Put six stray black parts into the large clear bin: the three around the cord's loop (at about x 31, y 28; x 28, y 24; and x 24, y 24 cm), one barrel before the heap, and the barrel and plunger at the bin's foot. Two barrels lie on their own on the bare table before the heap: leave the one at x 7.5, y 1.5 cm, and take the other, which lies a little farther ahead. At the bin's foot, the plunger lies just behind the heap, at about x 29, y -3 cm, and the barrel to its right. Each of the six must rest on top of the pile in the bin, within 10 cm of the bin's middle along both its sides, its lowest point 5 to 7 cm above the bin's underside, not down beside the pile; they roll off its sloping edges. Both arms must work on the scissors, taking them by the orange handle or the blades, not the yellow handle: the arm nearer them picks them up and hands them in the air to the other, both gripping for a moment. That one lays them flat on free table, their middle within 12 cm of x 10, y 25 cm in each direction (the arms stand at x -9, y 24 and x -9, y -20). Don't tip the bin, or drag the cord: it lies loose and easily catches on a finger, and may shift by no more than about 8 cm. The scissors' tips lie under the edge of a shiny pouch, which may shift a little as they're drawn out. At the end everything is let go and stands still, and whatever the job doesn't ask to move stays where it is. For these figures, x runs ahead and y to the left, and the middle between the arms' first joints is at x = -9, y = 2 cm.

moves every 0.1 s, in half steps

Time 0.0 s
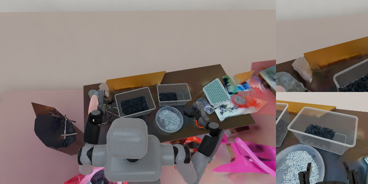C561 R597776366468558575592501539071e579760250 L437775392509557582599502487071e417767264

R486506499500498500460
R472512496498494498460
R437526493496488496461e507484469
R415536489493486495479e509480463
R388550482489480493491
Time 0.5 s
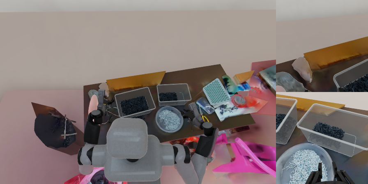C561 R585782366464561571589499546022e580758246 L437775392509557582599502487071e417767264

R372554481489476493500
R364556482489476493500
R364554482490476495500
R362552482490476495500e502500504
R364552484490476495500e505504514
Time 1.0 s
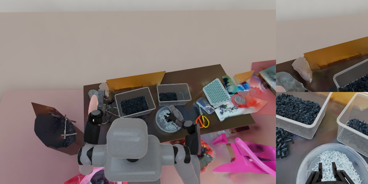C561 R553796362456569557578498563021e578759245 L437775392509557582599502487071e417767264

R364552484489474493500
R364550486491476493500
R379542489493478495500
R393538489494480497500
R425526495494488497500
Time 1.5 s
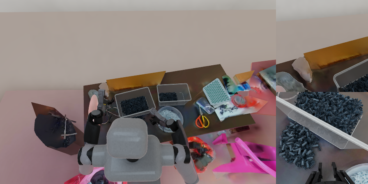C561 R524807358451576543565499576021e577762252 L437775392509557582599502487071e417767264

R447516497496492498500
R474506500
R490502499
hold
hold
R496506504498500496500
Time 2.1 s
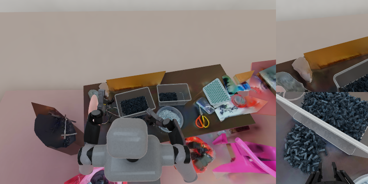C561 R519809358451577541563500577021e576763256 L437775392509557582599502487071e417767264

R495512507493498493500
R485522515486496483500
R482530522482496477500
R474528526484494477500
R476530528484494475500
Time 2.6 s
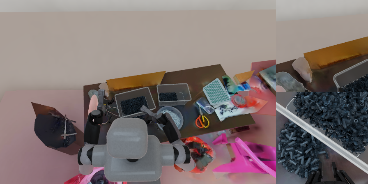C561 R516816361464589528562500579021e577766271 L437775392509557582599502487071e417767264

R480526524488496483500
R484522521495496490500e473508540
R489520511e471510513
R486514503
R494508503
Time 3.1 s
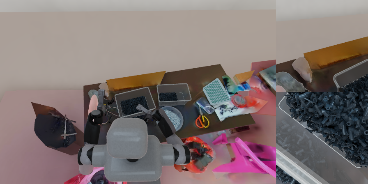C561 R513821364469592524560500580021e573767280 L437775392509557582599502487071e417767264

R498506502
R500508500500502500495
R502510498498502500495
R502510496498500500494
R501508494498500500494e489504493
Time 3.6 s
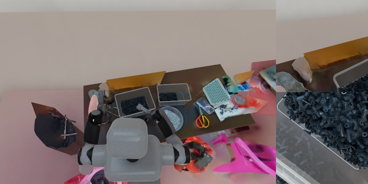C561 R513821365469592525560499580015e572767280 L437775392509557582599502487071e417767264

R501508494498500500494e489504493
R499508492496500500495
R499508492496500500495
R499506494498500500495
R499506494498500500495
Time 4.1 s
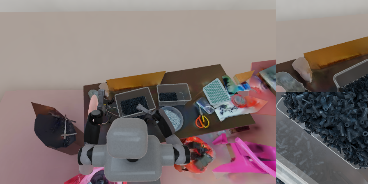C561 R513822365469592524560499580006e571768279 L437775392509557582599502487071e417767264

R499506494498500500495
R499504494498500500495
R499504494498500500507
R499506494
R499506494
R499504494
R499504494
R499506494
R499506494
R499504494
R499504494
R501498492
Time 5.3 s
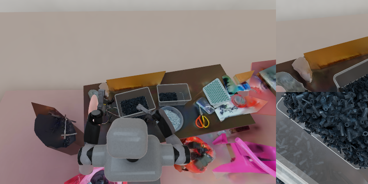C561 R513822365469592524561499580006e571768279 L437775392509557582599502487071e417767264

R505492490
R507466487502498504500
R505446484507498509500
R502416482516498519500
R498396476518498525500
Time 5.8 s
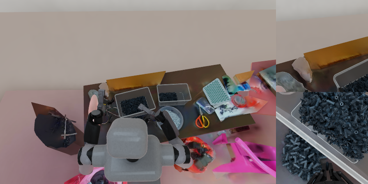C561 R513808361460587529559500581006e575767273 L437775392509557582599502487071e417767264

R496380476521498528500
R492374479523496530500
R486388501518496525500
R480406522514498517500
R469436563507498509500
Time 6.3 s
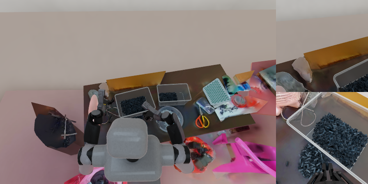C561 R509782362443572539557500582006e575766269 L437775392509557582599502487071e417767264

R462460590e494502615
R457498610500500496500e487494632
R460526616497500488500
R461552606491498485500
R464564597488498483500
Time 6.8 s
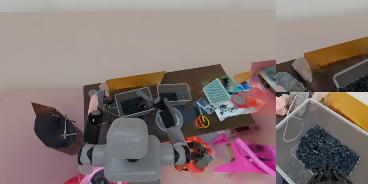C561 R500788387448578535557500582006e569764296 L437775392509557582599502487071e417767264

R473570577490500483500
R479570558491500485500
R487562531491498487500
R491552515493498489500
R495536507495500492500
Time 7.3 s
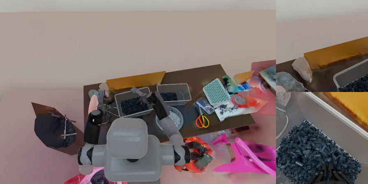C561 R496803397458586529556500583006e562761308 L437775392509557582599502487071e417767264

R496524502
R498510502
R498504500
hold
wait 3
Re525486514
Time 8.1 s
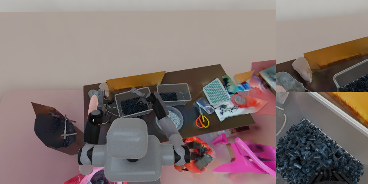C561 R495805397458586528557500583006e562760309 L437775392509557582599502487071e417767264

Re548472526
R512502503e559462533
R512500505e555456535
R512498505e551452536
R512498505e547448536
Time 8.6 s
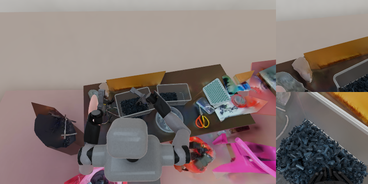C561 R495806396457586528557502582006e573753315 L437775392509557582599502487071e417767264

R511498507e543444536
R511498507e537440537
R511498507e533438537
R513498507e523450528
R511498507
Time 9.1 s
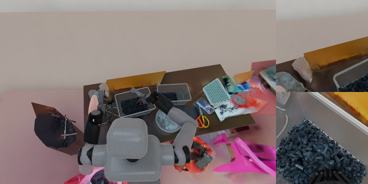C561 R495806397458586528557500582006e581740323 L437775392509557582599502487071e417767264

R508498505
hold
hold
hold
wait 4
R500500498500500500514
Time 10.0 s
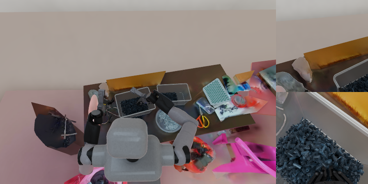C561 R496805397459586529557500582007e582739324 L437775392509557582599502487071e417767264

R500500498500500500511
R498500500500500500508
hold
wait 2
R500488500
R502474498
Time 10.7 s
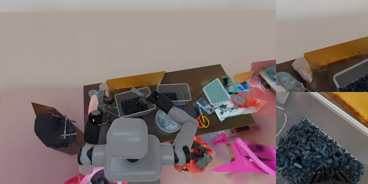C561 R496804397459587528556500583016e583738323 L437775392509557582599502487071e417767264

R505448492502500502500
R511430485505500506500
R515412463509500511500e559478469
R519408444514500517500e578478449
R527420417516500521521
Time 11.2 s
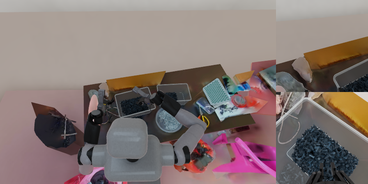C561 R498785388450580534556500583019e594734316 L437775392509557582599502487071e417767264

R529432399516502523521
R534460383512502517515
R537478376507504511500
R536508386500512504500
R533530401496520498500
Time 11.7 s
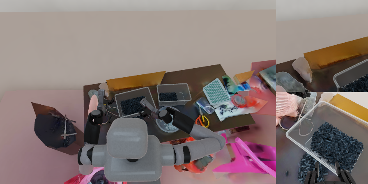C561 R506778362445570545562499578037e611729293 L437775392509557582599502487071e417767264

R520558430491532493500
R510576457487542489500
R492586473485550493500
R485586485488556495500e422612499
R479584492490556499500e409608492
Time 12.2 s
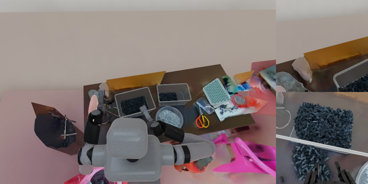C561 R510796357474577558590497543037e601745289 L437775392509557582599502487071e417767264

R476578500494554501500
R477570508490544501500
R477564514486532499500
R485550529482518498500
R487542539476506496500e436530522
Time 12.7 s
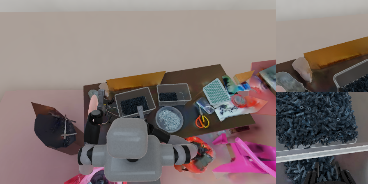C561 R506813360493585553599498516037e582761289 L437775392509557582599502487071e417767264

R494530549475500494500e444520529
R494528545476498496500
R497524538484498497500
R499520532492500499500
R498518518
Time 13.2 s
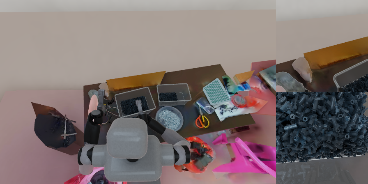C561 R504820368494592539598498518037e573763296 L437775392509557582599502487071e417767264

R499512512
R501508506
R500504502
R500504500
R500504498
R500504498
R500504498
R500504498
R500504498
R500504498
R500504498
R500506498498500500495
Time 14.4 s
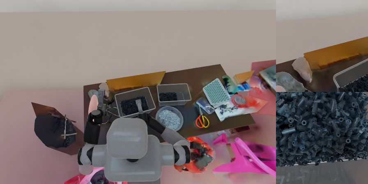C561 R504821370494592539598499518037e572763297 L437775392509557582599502487071e417767264

R500506498498500500495
R502506498498500498495
R502506498498500498495
R502506498500500500495
R504506498500500500495
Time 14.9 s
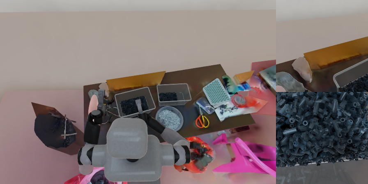C561 R504821370494592539598499518029e572763297 L437775392509557582599502487071e417767264

R504506498498500500495
R504504496498500498495
R502504496498500498495
R502504496500500500495
R502504498500500500495
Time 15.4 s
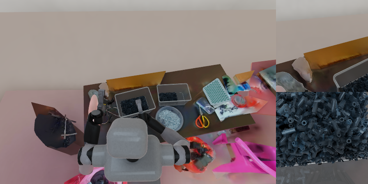C561 R504821370494592539598499518023e572763297 L437775392509557582599502487071e417767264

R502504498498500500495
R502504496498500498495
R502504498498500498508
R502504498
R501498494
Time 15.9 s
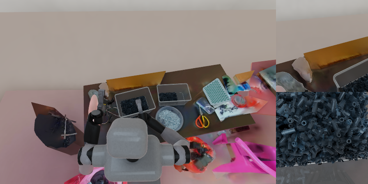C561 R504821370495592538598498518023e572763297 L437775392509557582599502487071e417767264

R503492490
R505472484504494502500
R506458479508488503500
R511438471517478507500
R513424465523470510500
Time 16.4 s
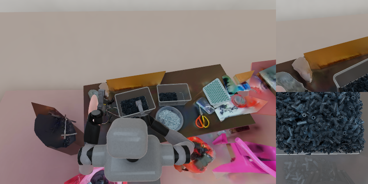C561 R504813366489590543597500526023e578761294 L437775392509557582599502487071e417767264

R516414458525458512500
R516410458527450512500
R519410468525448512500
R518410474521446510500
R515418507519452508500
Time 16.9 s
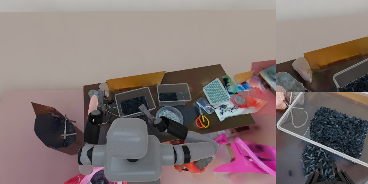C561 R505788357453575547573503568023e606739290 L437775392509557582599502487071e417767264

R509424531517460507500
R498446564510472501500
R490464587506480499500
R477496604500488496500
R473526607495494488500
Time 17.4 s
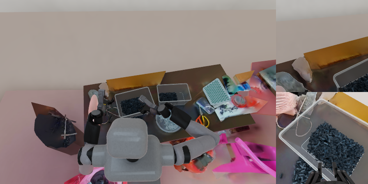C561 R503782374444574538557500582023e605733301 L437775392509557582599502487071e417767264

R472552593491498485500
R475566579490500483500
R481574554488500483500
R485574537489500485500e449496557
R492562521491500487500e465492541
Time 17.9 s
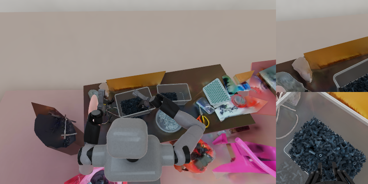C561 R498799388455584531557500582023e591737317 L437775392509557582599502487071e417767264

R497550512495500488500
R497532506497498494500
R500524502498500496500
R500510502
Re499494506
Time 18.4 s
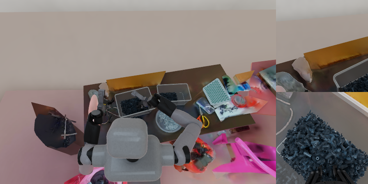C561 R498805390458586529557500582023e587737321 L437775392509557582599502487071e417767264

Re501492506
hold
hold
hold
hold
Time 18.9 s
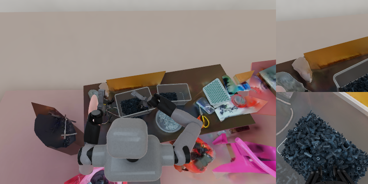C561 R498805390458586529556500583023e588736321 L437775392509557582599502487071e417767264

R502502500500500498514
R502500500500500498509
R502500500500500498506
R504502500
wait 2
R504490500
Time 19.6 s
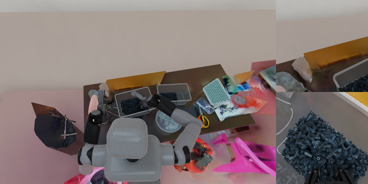C561 R498805390459586529556500583032e588736321 L437775392509557582599502487071e417767264

R504478498
R499454494502498504500
R493432491505496508500
R488412473509494513500e539468487
R478402458512490519500e546466478
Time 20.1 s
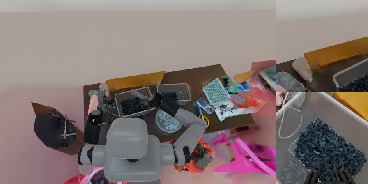C561 R496791384453583529554501584032e593732319 L437775392509557582599502487071e417767264

R474414434514488521492
R469428418514488523492
R473454396510490517494
R480472387507492511500
R482504385500496500500
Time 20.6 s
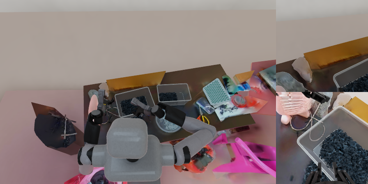C561 R491779362440573533547499588025e602731309 L437775392509557582599502487071e417767264

R484528387493502491500
R479556395486504481500
R473574402482506477500e449554518
R470588412480508474500e430562526
R475596420479510470500
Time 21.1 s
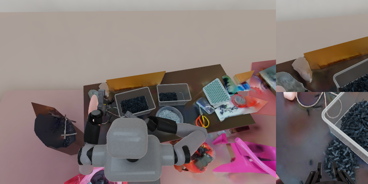C561 R488796340460588527554499584025e594742309 L437775392509557582599502487071e417767264

R476584430482510475500
R480572431482510479500e437536516
R488550451487508485500e460508528
R492530475493504491500
R495510492
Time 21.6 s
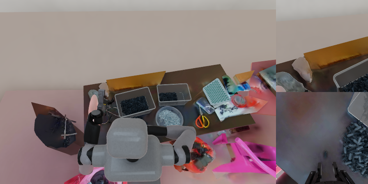C561 R486810328476595519560500580025e582750312 L437775392509557582599502487071e417767264

R496502496e495496510
R496498498e499494508
R496498502
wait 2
R498498500
R498498500
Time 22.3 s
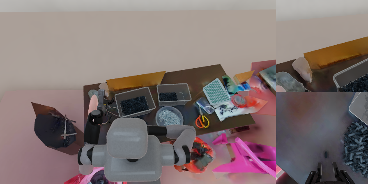C561 R486811328476595518560500580025e581750313 L437775392509557582599502487071e417767264

hold
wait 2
R496504502500502500500
R494512505500502498500
R489526509498504496500e479488532
R485536511495504494500e471484541
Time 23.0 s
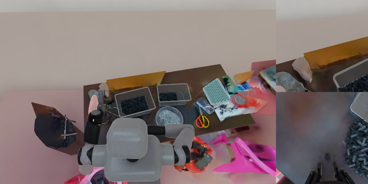C561 R484814329477596517562501578025e579749315 L437775392509557582599502487071e417767264

R490536519497502494500
R489532515500502496500
R493526507
R494520501e489490517
R498512498e494484521
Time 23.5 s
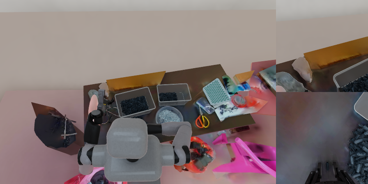C561 R482821331480596517563500577025e575748319 L437775392509557582599502487071e417767264

R500504504
R498504502500500500487
R498508500498500500487
R500506500498500500479
R500504498500500498486
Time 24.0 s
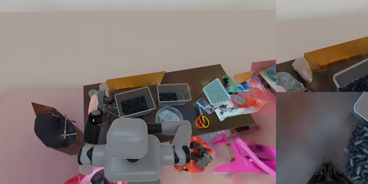C561 R482822331480596517563500577006e575747321 L437775392509557582599502487071e417767264

R500502498500500498494
R498502498500500500495
R500502498500500500495
hold
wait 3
R502494496
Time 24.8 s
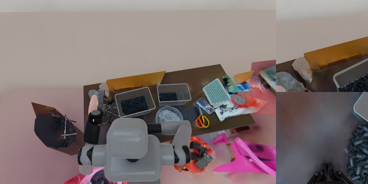C561 R482822331480597517563499577006e575747321 L437775392509557582599502487071e417767264

R504486496
R505464506503496506495
R508444519507494509495
R512418541514490517495e555448511
R511400553518488525495e571434506 Le484494501
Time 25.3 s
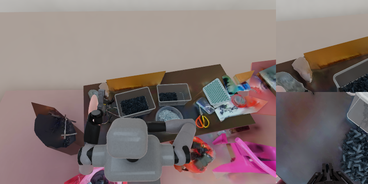C561 R483812332473594518560501580006e581742322 L437775392509557582599502487071e417767264

R520386570525486530495 Le480494502
R523380574525484534495
R529388584523488532495
R530396590523492530495
R527422604518494523495 L499508492496500500460
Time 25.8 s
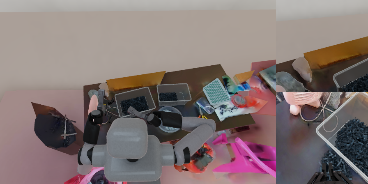C561 R488784351443577529547501588006e602723315 L437776391509557581599502487065e415766264

R524444612513496515495 L501518484492502501460
R519482627506500503495 L499538466482502504461e479492490
R511512626502502496495 L498552452476502504480e477490486
R504544610497500488495 L498570436468504505491
R500566592492500483495 L501584424462506505500
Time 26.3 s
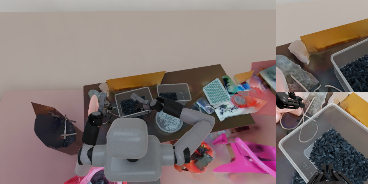C561 R491787378443577529546500589006e598719321 L438788380510573568599501484020e411764262

R500578566490500481495 L499590420460506505500
R496576549490500481495 L493592418461506509500
R496566526493500485495 L492580428467506509500
R495552516495500488495 L495566440470506507500
R499534506497500492495 L496546458480504504500e465478511
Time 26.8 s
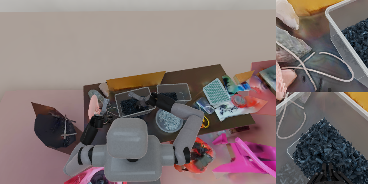C561 R491803387454586524546500589006e587722330 L438807363509590543598499480020e399758262

R498524500497500494495 L494530474488502505500
R498510500 L497514488494500503500
L502506496e491494507
Le489492507
hold
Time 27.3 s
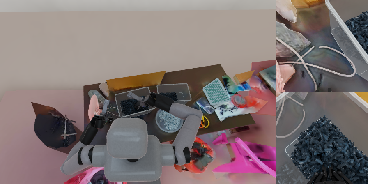C561 R491805387456587523546500589006e585723331 L437810360508591540598500480020e395756264

hold
hold
R500498502500500500514 L501506506496504500500
R500498502500500500512 L501514512494506503500
R500498500500500500510 L502526526492510503500e477484556
R500500500 L505536534488514503500e470478575
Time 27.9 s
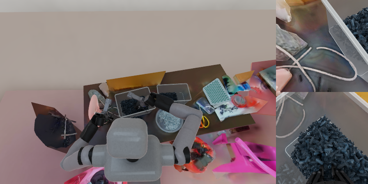C561 R491805387456587523546500589016e585723331 L438814363509593535597500475020e394755270

R500486500 L497536536488512505500
R502474500 L501532532490510503500
R508444499502502504500 L502528520496506500500e484480542
R516424501505504506500 L503522512e479476530
R534404499509512509500 L498514502
